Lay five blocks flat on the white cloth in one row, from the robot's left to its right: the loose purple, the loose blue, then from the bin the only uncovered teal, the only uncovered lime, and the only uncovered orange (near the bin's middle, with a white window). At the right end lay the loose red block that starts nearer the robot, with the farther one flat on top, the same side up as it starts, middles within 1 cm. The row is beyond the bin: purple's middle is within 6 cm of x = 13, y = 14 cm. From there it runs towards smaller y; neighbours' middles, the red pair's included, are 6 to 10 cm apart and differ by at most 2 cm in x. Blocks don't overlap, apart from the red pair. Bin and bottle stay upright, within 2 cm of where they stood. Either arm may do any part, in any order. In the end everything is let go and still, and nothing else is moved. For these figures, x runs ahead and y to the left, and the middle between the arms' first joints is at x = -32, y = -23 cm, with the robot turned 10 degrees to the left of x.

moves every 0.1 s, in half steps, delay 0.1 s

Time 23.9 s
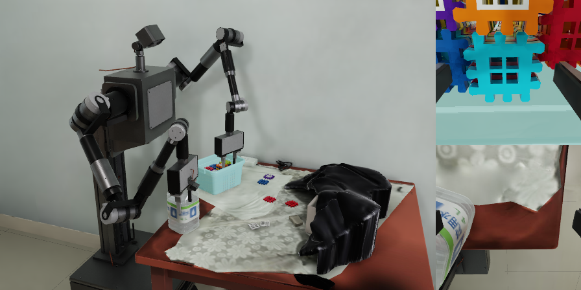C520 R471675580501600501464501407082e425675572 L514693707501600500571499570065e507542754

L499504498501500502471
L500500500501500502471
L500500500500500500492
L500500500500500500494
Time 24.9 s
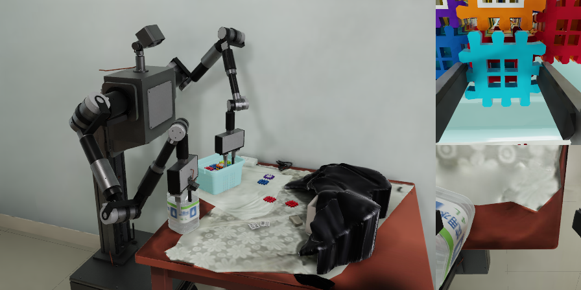C520 R471675580501600501464501407082e425675572 L514688707500600501571499571043e508541758

L510426481
L518432468
L522438460e502492516
L524442455e506498511
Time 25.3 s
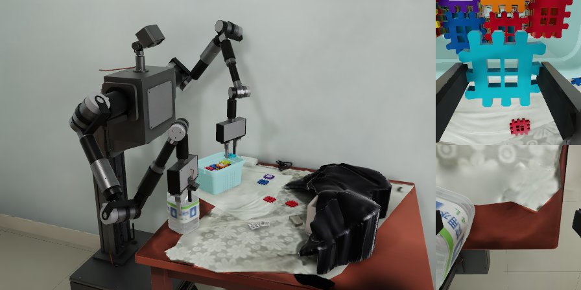C520 R471675580501600501464501407082e425675572 L516673703500600501571499570043e505534763

L527442450
L524444455
L515468471
L504494492
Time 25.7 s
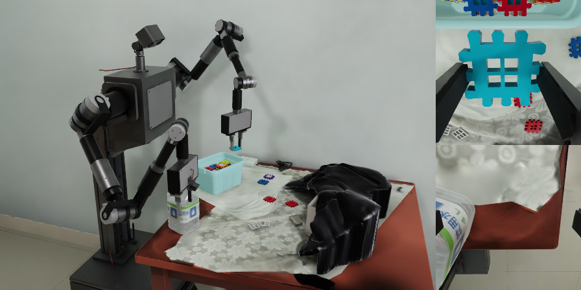C520 R471675580501600501464501407082e425675572 L521662694500600501571499571043e506534764

hold
hold
L511518500499496503500e506508494
L537564504498488505500e519532476
L569616515500478506500e532560454
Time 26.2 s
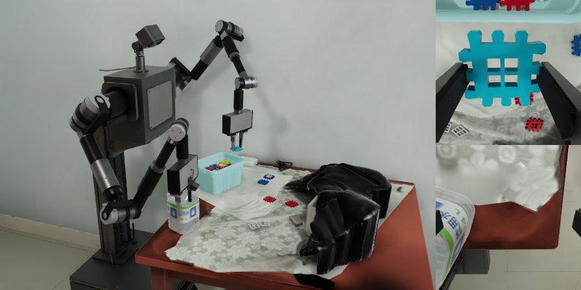C520 R471675580501600501464501407082e425675572 L523665693499600500569501572043e507536762

L596650536501472504500e539582443
L606656551503472497500e537588444
L595632557504476494500e528578454
L561584544504486494500e518552472
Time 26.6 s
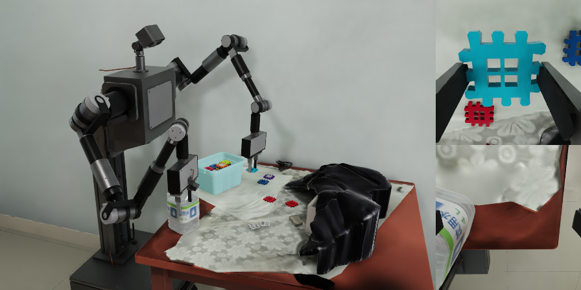C520 R471675580501600501464501407082e425675572 L543694700498600499554502584043e513551752

L520534520e507520489
L501506504
hold
hold
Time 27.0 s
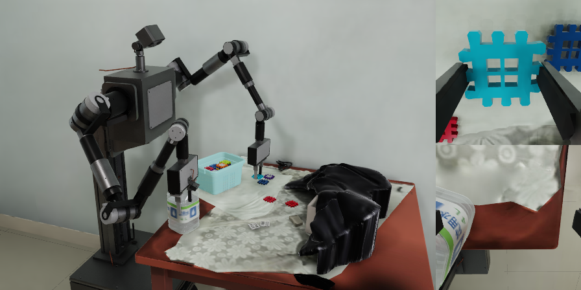C520 R471675580501600501464501407082e425675572 L548702704500600501551499586043e515557749

hold
L500512500
L500524500499500503500
L497528499
L498528501
L500528500
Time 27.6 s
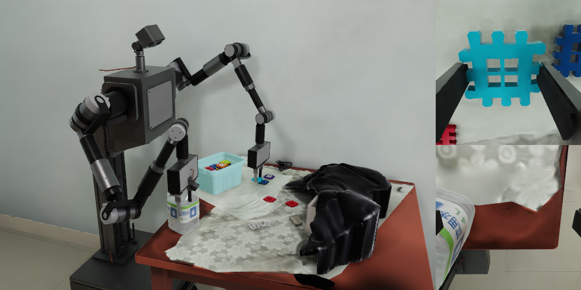C520 R471675580501600501464501407082e425675572 L548706704499600500551500586043e517560749

L500528500e520526508
L498528501e520526510
L497528499
L498524501
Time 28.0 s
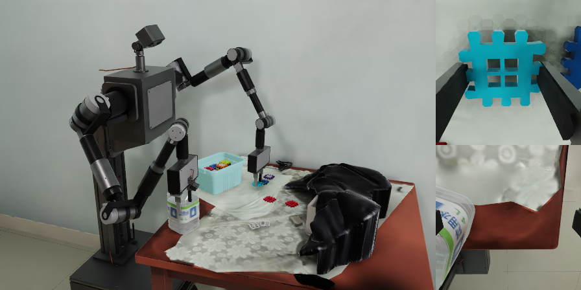C520 R471675580501600501464501407082e425675572 L548712704499600500551500586043e520565749

L498518501
L500512500
L500508500
L500504500500502500514e510506509
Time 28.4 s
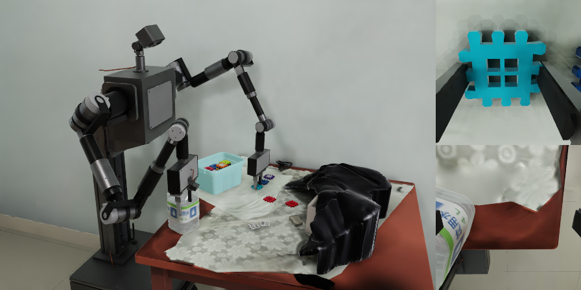C520 R471675580501600501464501407082e425675572 L548715704499600500550501586043e521567749

L500500500500502500514e510504511
hold
hold
hold
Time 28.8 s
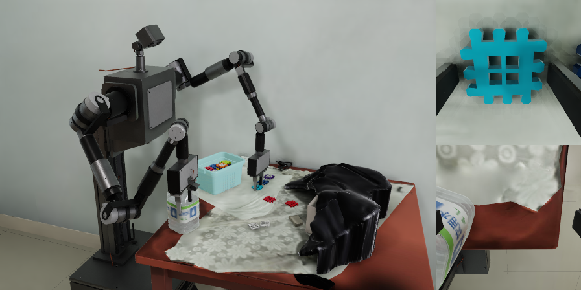C520 R471675580501600501464501407082e425675572 L548715704500600500551500586056e522568750

hold
L500482500
L500464500
L502444499500500500509
L502430499500500500509
L498420505
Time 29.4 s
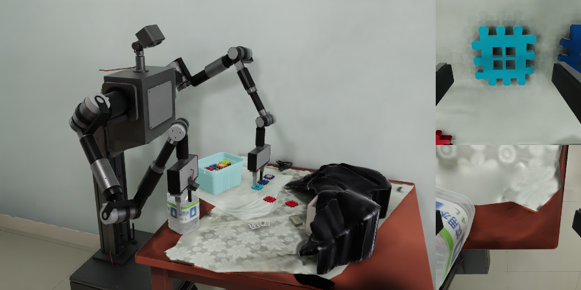C520 R471675580501600501464501407082e425675572 L548707704499600500552500586064e520562752

L492416513
L492416518e484436544
L490418520e483438548
L488418521
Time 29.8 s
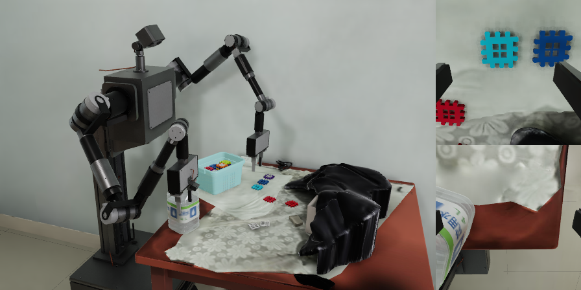C520 R471675580501600501464501407082e425675572 L546689707499600500551500586065e516548759

L488416521
L495452510
L502486499
hold
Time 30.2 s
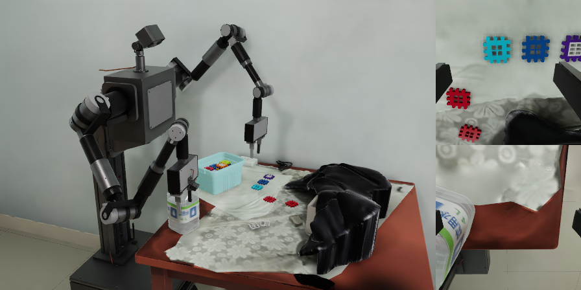C520 R471675580501600501464501407082e425675572 L544676711499600500551500586065e512539766

hold
L496500501500502500500e497498499
L489502504502512499500e495496498
L479504506504528499500e492494495
L469506509505540496500e487492494
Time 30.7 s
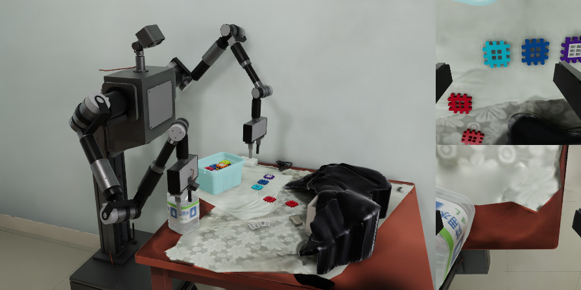C520 R471675580501600501464501407082e425675572 L542677712499600501557499582065e512538765

L462506512508550497500e485490493
L453506513508560499500e482488492
L450508516508566497500e480486492
L445508520508572499500e478486491
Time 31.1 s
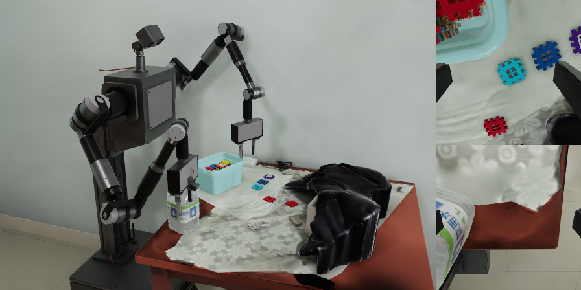C520 R471675580501600501464501407082e425675572 L534679714503600506586495551065e508536764

L446508522511576500500e477486489
L447508523511576500500e477486489
L447506523511576500500e475486490
L449506525511574500500e476488492
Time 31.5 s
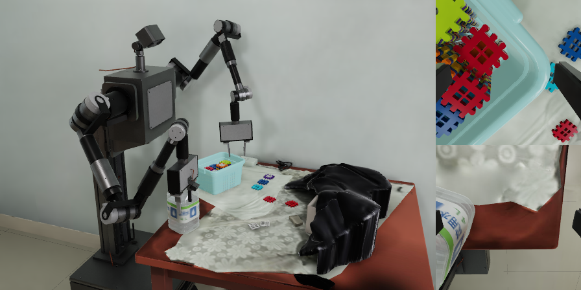C520 R471675580501600501464501407082e425675572 L522680719507599510600493494065e503533762

L454506525511568502500e478490491
L458504526511562502500e480490492
L465504521510554503500e483492493
L472504517508544504500e485494495
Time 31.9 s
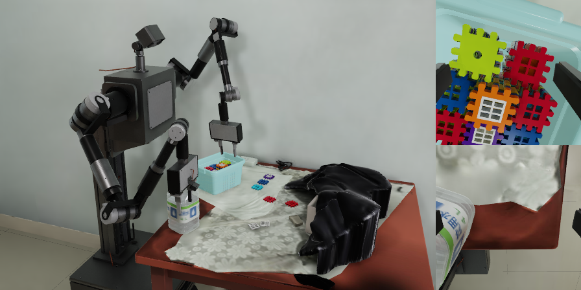C520 R471675580501600501464501407082e425675572 L512682725512598513584497446065e499531760

L479502514505532502500e490496495
L488500509503518501500e493496498
L496500501502508499500e497500499
hold
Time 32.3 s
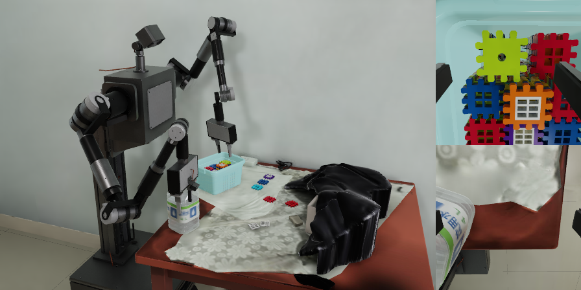C520 R471675580501600501464501407082e425675572 L509682727513598514571500429065e497530759

hold
hold
hold
L501512502
L501524504
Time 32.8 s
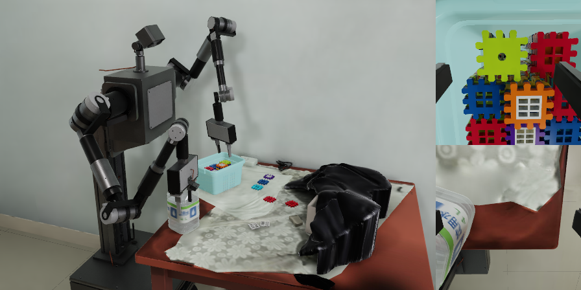C520 R471675580501600501464501407082e425675572 L508682727514598514570500429065e497530759

L501516504
L501516504500498500500e527518505
L501524504e536524504
L501516502
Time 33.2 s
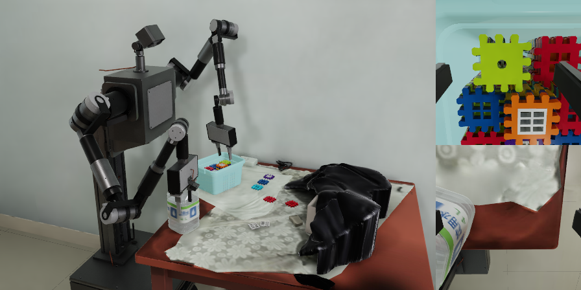C520 R471675580501600501464501407082e425675572 L509687728514598514571500429065e500533757

L501516502
L503524503
L501516504e525518504
L501512504e527516511
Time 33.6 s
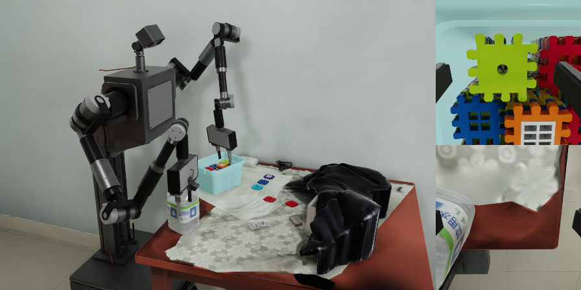C520 R471675580501600501464501407082e425675572 L509691729514598514571500429065e503537756

L500514500
L501510502
L500506500
L500504500500500500471e515510507
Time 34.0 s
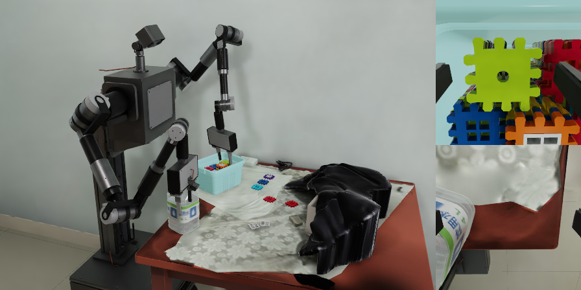C520 R471675580501600501464501407082e425675572 L510693729514598514571500429065e506539757

L500502500500500500471e516508509
L497500499501500502491
L500500500500500500494
L500500500500500500494
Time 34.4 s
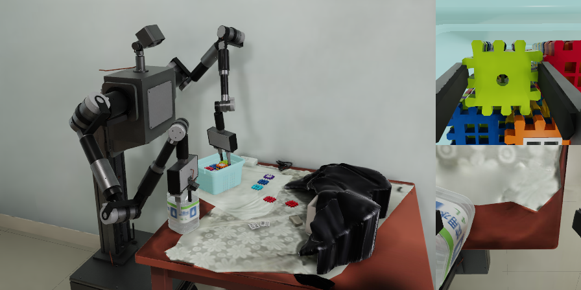C520 R471675580501600501464501407082e425675572 L510693729514598514570501429043e508540758

L500500500500500500494
L499482498498500501504
L500464500
L510438475
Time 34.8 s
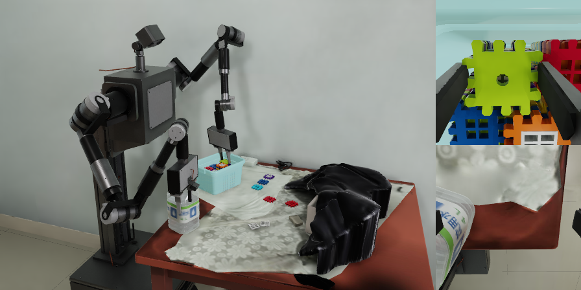C520 R471675580501600501464501407082e425675572 L510691729513598514571500429043e508539760

L518418451
L524416438
L525420434e506494523
L526420431e505498513
